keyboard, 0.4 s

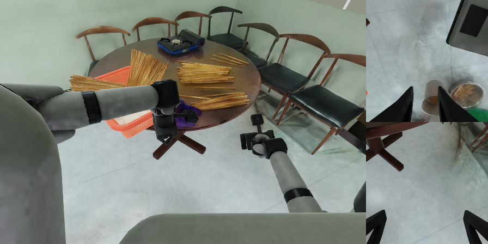R 326 631 523, 11 67 73, 98 -18 2, 89. L -53 499 403, 1 100 0, 28 0 -96, 28. Base. Camera 661, 1 71 70, 100 -1 0

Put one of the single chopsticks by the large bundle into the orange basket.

L> x1 B 17 -8 -0.2
